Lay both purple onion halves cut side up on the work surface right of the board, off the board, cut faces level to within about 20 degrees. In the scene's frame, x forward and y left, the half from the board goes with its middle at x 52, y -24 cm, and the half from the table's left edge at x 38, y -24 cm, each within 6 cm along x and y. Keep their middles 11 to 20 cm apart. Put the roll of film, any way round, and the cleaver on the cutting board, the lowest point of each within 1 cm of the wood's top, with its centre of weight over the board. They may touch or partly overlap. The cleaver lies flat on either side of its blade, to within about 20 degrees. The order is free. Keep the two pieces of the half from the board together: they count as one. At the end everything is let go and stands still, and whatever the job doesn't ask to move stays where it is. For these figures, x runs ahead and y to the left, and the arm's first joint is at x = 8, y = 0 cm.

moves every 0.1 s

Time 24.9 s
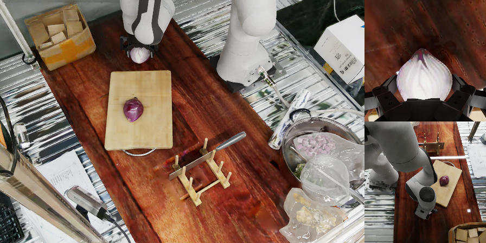C561 R464743461499600501600501500085e520584446

R500473499
R501463489493500500500
R503465480486500500500
R501478477481500500500
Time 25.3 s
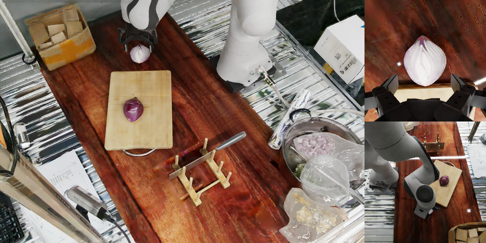C561 R465731456499599489600501500085e532579447

R499486475480500499500
R498491472480500499500
R497490472480500500500
R498492472480500501500
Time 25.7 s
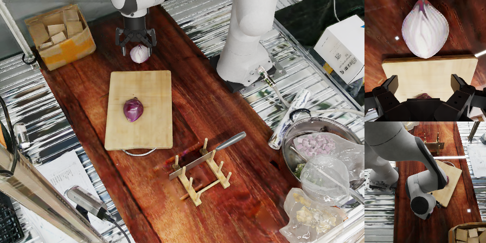C561 R464726445499592461600501500085e534578447

R498494471479500500500
R498499469480500500500
R497502469480499500500
R498505467480500500500
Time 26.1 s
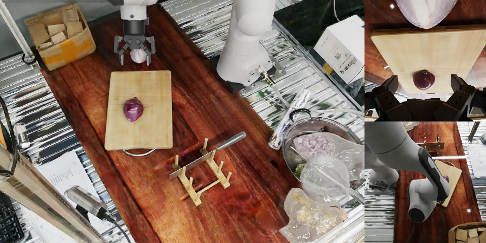C561 R463726432500577436600500500085e528580449

R497506467481500500500
R497505481489500500500
R498505484491500500500
R498503483491500500500
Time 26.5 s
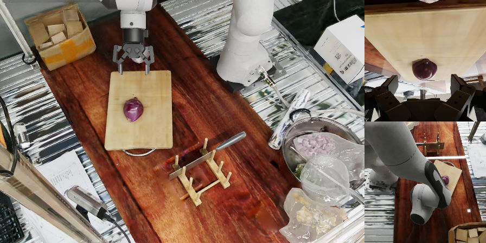C561 R463728423500564423600500500085e519584450

R499505481490500500500
R499507487493500500500
R499502489494500500500
R499501492495500500500
